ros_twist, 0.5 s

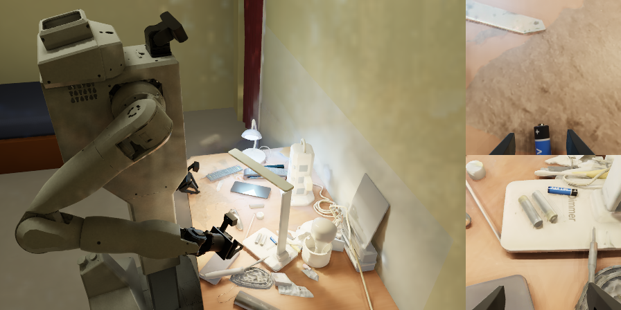R 229 -310 114, 78 25 -58, 31 -95 0, 54. L 222 126 22, 65 -20 -73, -29 -96 0, 33. Camera -140 -1201 1141, 31 77 -56, 93 -37 0

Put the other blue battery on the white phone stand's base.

right_twist: {linear: {x: 0.000, y: 0.000, z: 0.000}, angular: {x: 0.00, y: 0.00, z: 0.00}}
right_gripper: {position: 0.054}
left_twist: {linear: {x: 0.002, y: 0.003, z: -0.007}, angular: {x: 0.01, y: 0.01, z: 0.00}}
left_gripper: {position: 0.000}
